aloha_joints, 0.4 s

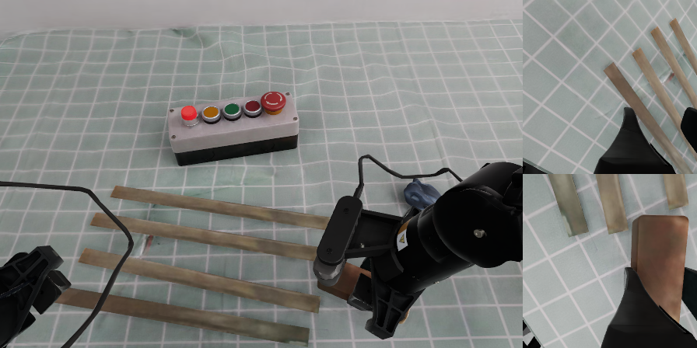R joints 38 87 -45 8 36 -29, 220 -75 51, 13 27 -95, 88 -48 -1, 38. L joints -4 47 -24 -4 39 -41, 194 265 107, 50 -4 -86, 57 -73 37, 42. Camera 30 31 517, 60 2 -80, -2 -100 -3
[-0.063, 0.826, -0.426, -0.066, 0.688, -0.724, 0.42, 0.670, 1.526, -0.788, 0.143, 0.620, -0.498, 0.38]

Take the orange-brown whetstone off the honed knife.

[-0.082, 1.095, -0.564, -0.034, 0.795, -1.045, 0.42, 0.393, 1.418, -0.689, 0.304, 0.661, -0.907, 0.32]
